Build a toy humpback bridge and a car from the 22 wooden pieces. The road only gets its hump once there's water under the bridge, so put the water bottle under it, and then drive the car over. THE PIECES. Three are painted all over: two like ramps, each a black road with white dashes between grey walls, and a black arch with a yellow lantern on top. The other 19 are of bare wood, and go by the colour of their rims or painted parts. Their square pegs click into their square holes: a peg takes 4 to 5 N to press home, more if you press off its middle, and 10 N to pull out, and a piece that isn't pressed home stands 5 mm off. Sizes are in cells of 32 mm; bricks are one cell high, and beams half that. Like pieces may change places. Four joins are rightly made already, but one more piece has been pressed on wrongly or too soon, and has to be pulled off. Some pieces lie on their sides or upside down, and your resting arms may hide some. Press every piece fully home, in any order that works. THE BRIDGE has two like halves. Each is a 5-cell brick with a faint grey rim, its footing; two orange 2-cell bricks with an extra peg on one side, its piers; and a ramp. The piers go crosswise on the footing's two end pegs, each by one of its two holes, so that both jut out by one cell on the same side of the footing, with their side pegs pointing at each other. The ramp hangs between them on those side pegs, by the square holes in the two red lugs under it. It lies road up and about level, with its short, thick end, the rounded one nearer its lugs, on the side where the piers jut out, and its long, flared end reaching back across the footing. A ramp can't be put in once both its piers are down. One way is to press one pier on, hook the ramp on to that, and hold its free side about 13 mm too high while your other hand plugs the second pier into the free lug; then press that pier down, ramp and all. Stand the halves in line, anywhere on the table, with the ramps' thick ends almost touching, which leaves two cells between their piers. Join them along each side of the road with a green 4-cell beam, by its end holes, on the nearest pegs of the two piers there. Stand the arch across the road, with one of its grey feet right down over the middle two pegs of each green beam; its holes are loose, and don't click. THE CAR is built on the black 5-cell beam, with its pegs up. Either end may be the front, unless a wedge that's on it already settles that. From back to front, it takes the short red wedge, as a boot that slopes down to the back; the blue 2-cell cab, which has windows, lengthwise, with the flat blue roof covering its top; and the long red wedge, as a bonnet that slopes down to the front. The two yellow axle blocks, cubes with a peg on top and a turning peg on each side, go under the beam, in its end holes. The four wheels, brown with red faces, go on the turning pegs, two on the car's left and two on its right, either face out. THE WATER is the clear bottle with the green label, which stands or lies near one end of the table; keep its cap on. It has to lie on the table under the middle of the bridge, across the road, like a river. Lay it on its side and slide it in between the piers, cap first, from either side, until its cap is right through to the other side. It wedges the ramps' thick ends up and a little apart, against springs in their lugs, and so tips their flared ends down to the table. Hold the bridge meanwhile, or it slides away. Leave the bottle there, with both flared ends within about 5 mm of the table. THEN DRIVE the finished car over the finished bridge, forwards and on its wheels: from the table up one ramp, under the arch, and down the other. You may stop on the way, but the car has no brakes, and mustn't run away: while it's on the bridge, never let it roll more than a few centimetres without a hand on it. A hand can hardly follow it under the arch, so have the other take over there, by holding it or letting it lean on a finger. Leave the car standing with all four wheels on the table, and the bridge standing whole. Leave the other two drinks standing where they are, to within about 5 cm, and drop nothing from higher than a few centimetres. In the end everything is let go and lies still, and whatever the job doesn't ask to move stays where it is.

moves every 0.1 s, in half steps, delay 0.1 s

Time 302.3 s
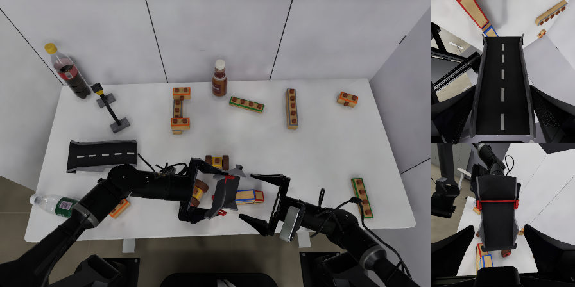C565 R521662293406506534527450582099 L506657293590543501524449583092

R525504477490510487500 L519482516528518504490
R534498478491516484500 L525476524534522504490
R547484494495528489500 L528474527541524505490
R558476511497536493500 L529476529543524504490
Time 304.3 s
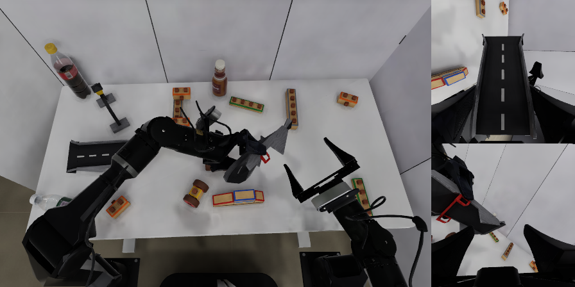C565 R556640314455496589581456539099 L524646312585552497552415498092

R575498541491538506500 L523490525536518503490
R564500535491532506500 L519492520529514503490
R565486532496532510500 L522500521529514503490
R569472530500532515500 L524508523531516502490
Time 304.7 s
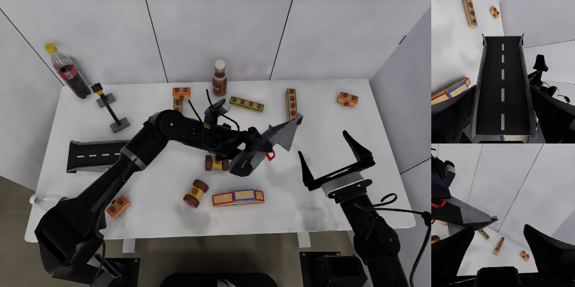C565 R565637319470496595588460526099 L527646315584554498553417480092

R563470528502528514500 L524508523529514501490
R569504526490532508500 L529522525533518502490
R574538522479536502500 L535532529539520501490
R580562517469540498500 L540544535544524502490
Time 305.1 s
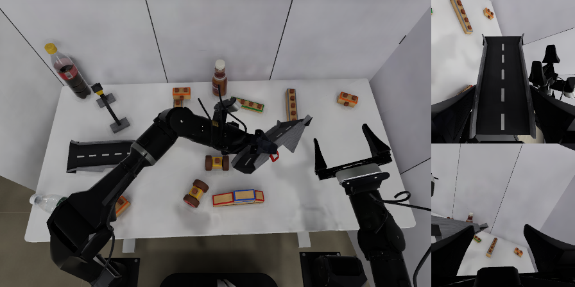C565 R574633322484494598593467513099 L531649318583556497551422462092

R585570513466542496500 L541550537546524501490
R584570505464540497500 L541552537548524500490
R584568498464540497500 L540550535547524498490
R584540498471538509500 L541548533547524498490
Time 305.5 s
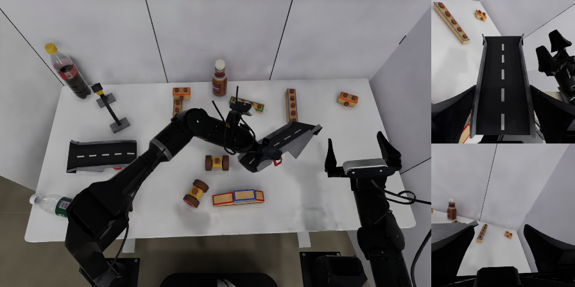C565 R586641323506509599595467497099 L537660322581558497544435438092

R583514503482538518500 L541548531546524496490
R582516495480538521500 L542550528545524499490
R577534488474536521500 L539550527545524499490
R569552478467534520500 L538552525545524499490
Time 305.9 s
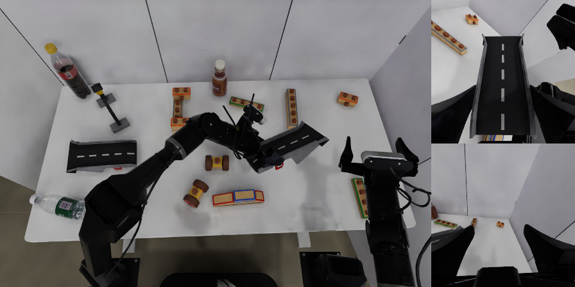C565 R599643322524519595595476480099 L543671326580560497533452419092

R561562475463532521500 L536554524545524499490
R550564469462530524500 L536556524545524499490
R542564466461526527500 L535558522543524500490
R528564463460522529500 L534558521543524500490
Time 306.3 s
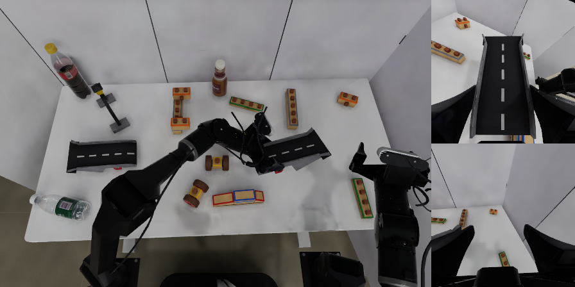C565 R608650318536538585593485467099 L548683329578562498519473406092

R515564464460518534500 L532558519541524500490
R505566476462512535500 L528552517539522501490
R502568488463510537500 L526546515535520501490
R506562515474504526500 L518534512523512499490
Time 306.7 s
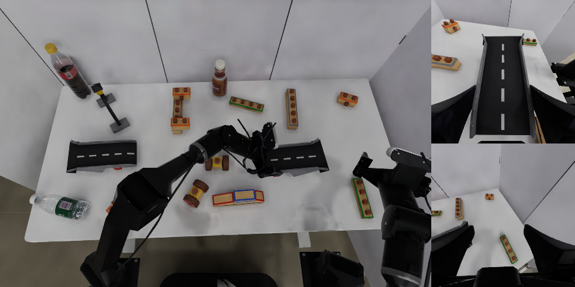C565 R610658313535559573591496460099 L552696330577564498503493400092

R511550528483502516500 L511524511514504497490
R517538532491500506500 L508514510507500495490
R519528531 L506512509
R516520524 L502512506
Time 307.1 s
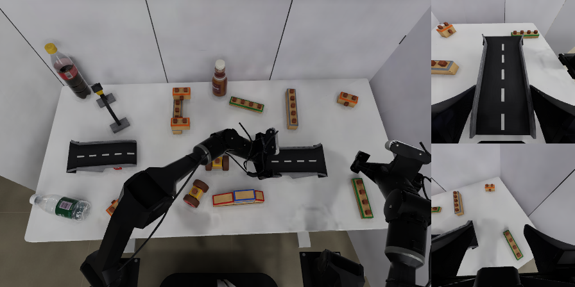C565 R611665317530567568591501459099 L554700331577564499497501400092

R514522518 L500508506
R512522514 L500504506
R510524513494500500500 L500500506
R509524511494500500500 L499498507
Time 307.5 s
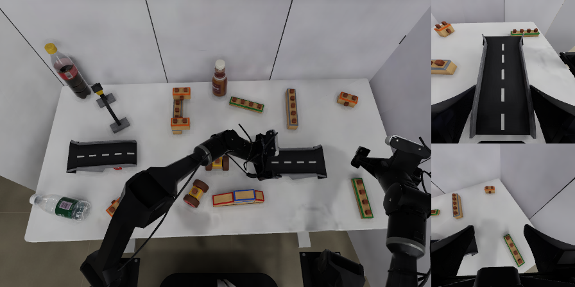C565 R613666320530567568591501459099 L554702331577563499497502400092

R509524511 L499498507
R510522513 L500498506
R507520508 L500498506
R505516502 L499498507
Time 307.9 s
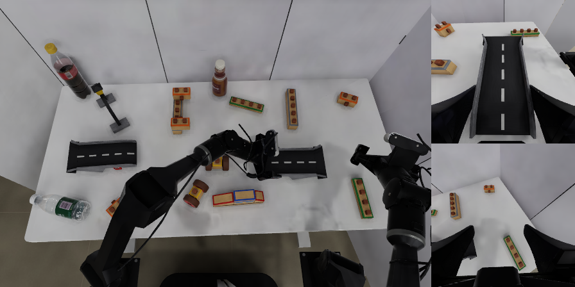C565 R614669323529568567591502458099 L554702331577563499497502400092

R504514498 L500498506
R504514498 L499498507
R504514498 L499498507
R504514498 L500498506
R504514498 L500496506
R504514498 L500496506
R503512497 L499496507
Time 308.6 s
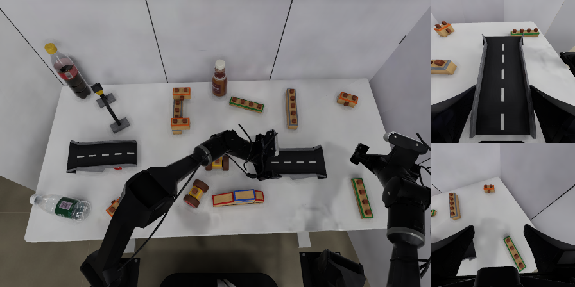C565 R614669323529568567591501458099 L554702331577563499497502400092

R501508497 L500496506
R501506497 L499496507
R501506497 L499498507
R499506498 L500498506
R501506497 L500496506
R501506497 L500496506
R499506498 L500498506
R501506497 L500496506
R501506497 L500496506
R499506498 L500496506
R501506497 L500496506
R501506497 L499502507
R499506498 L499510507
R501506497 L499512507
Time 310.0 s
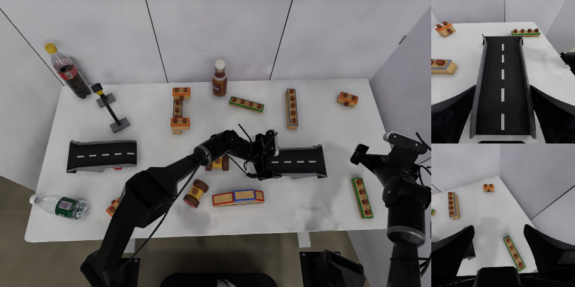C565 R615670323529569566591501459099 L554702331577563499498502400092

R501506497 L499514507
R499506498 L497518508498496501490
R499506498 L497516508
R501506497 L496512506
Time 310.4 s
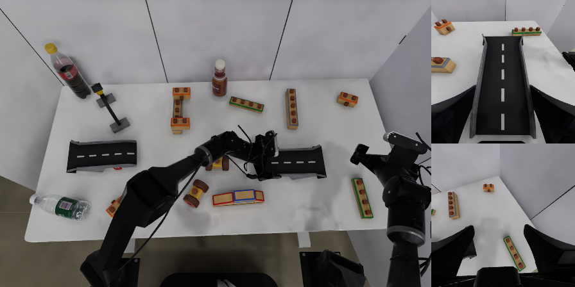C565 R615670323529569566591501459099 L554704331578563500498502400092

R499506498 L496508506
R499506498 L495508504501498502514
R501506497 L495510504501498502508
R498506496 L495508504501498502506
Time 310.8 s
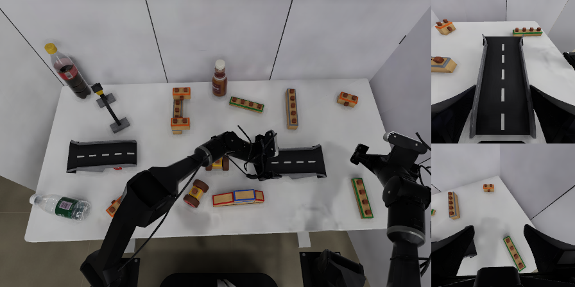C565 R615670323529569566591501459099 L554704332578563500499502400096

R499506498 L494508502
R499506498 L496508502
R499506498 L496508502
R499506498 L496508502
R499506498 L496508502
R499506498 L496508502
R498506496 L496508502
R499504498 L496506500
R499504498 L496506502
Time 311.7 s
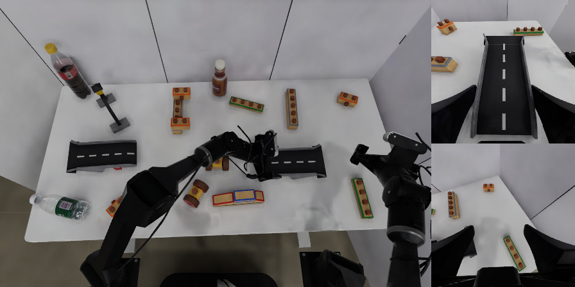C565 R615670323529569566591501459099 L554705332578563501500502400099

L496506502
L496504502
L498502501
L498502501
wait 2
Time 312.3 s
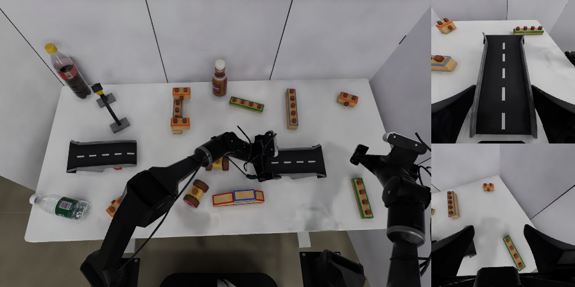C565 R615670323529569566591501459099 L554705332578563501500502400099

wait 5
L485482500
L471464499498500501500
L463444478495502504500
L462430459495504509500
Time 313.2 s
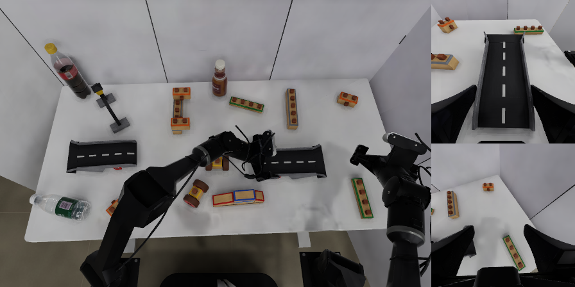C565 R615670323530569566591501458099 L551703332577564502501502400099

L465440434492504518500
L470454415491504525500
L478470420490502523500
L473488418494498528460
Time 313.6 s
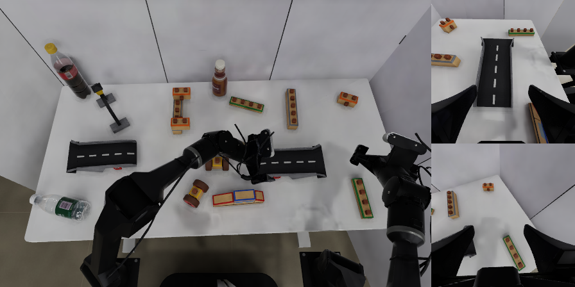C565 R615670323530569566591501458099 L546693325571570500501499400099

L468498422497496529460
L472500438499496524469
L477506449499496520489
L478512457500496515500
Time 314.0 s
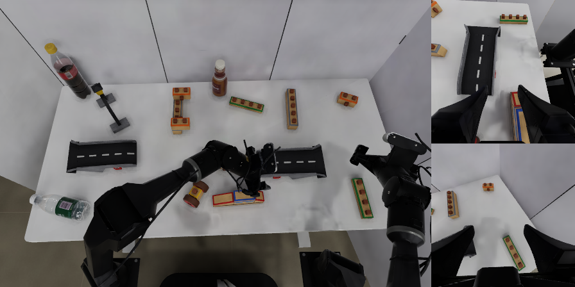C565 R615670323530569566591501458099 L541693314560580500503498400056

L480514461501496513500
L485510467502496510500
L492502480504498505500
L494500485504498505500
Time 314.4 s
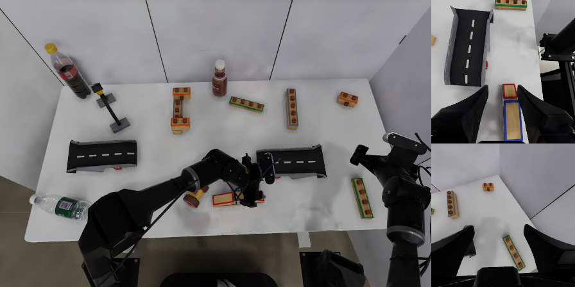C565 R615670323530569566591501458099 L537696308553585501505498400054

L495498487
L494498485503498503500
L496500484
L496500484503498503500
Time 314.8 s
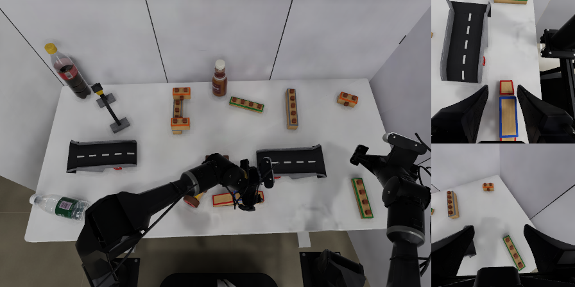C565 R615670323530569566591501458099 L535697306551586502506499400054

L497498486
L499494492
L502492495
L504490498
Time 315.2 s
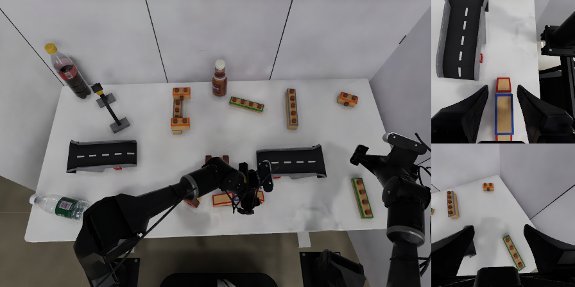C565 R615670323530569566591501458099 L534698304549587503507500400054

L505492496
L505492496
L505492496
L504492498
L504492498
L504492498
L504494498
L504494498
L504492498
L504494498
L504494498
L504492498
L504494498
L504494498
L504494498
L508508499504500498500
L514522498
L513524499
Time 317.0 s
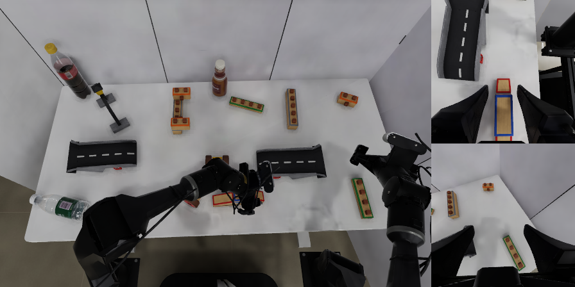C565 R615670323530569566591501458099 L535698304550587504507501400054

L511530500
L510532498
L510532498
L507524497
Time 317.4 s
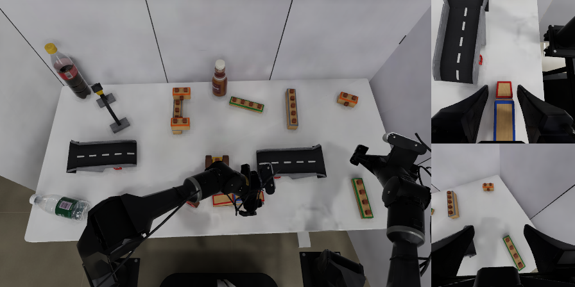C565 R615670323530569566591501458099 L537701305550586506508502400054

L507522497
L509520496
L509524496
L509524496
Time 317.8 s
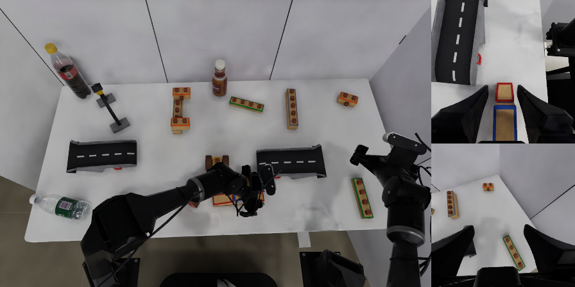C565 R615670323530569566591501458099 L537704305550587506508502400054

L509520494
L507514495
L504510494
L502510495
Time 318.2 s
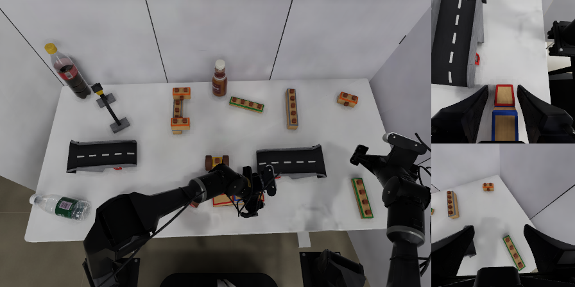C565 R615670323530569566591501458099 L538706305550587506507502400054

L502508495
L502508495
L502508495
L502508495
L502508495
L503508497
L501506497
hold
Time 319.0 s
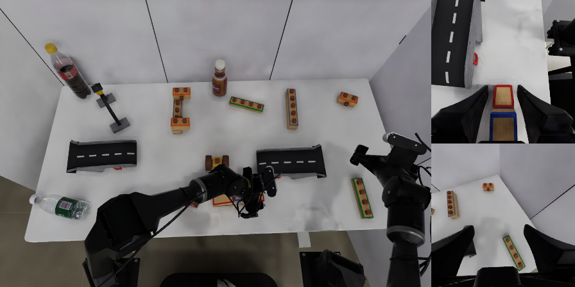C565 R615670323530569566591501458099 L538707304550587505507502400054

hold
L502500499502500499465
L500500500502500499465
L500500500500500500480
